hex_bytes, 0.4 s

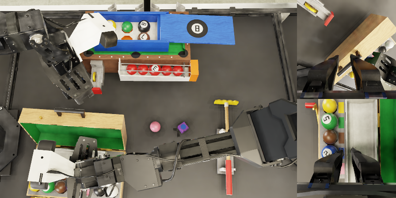R -194 697 51, -54 84 5, 8 -1 100, 13. L -164 575 213, 8 99 -15, 63 -16 -76, 19. Camera 782, -1 95 33, 100 1 0

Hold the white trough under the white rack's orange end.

8037F380D8037FD7F8CC98C57959349228D82B5B0D
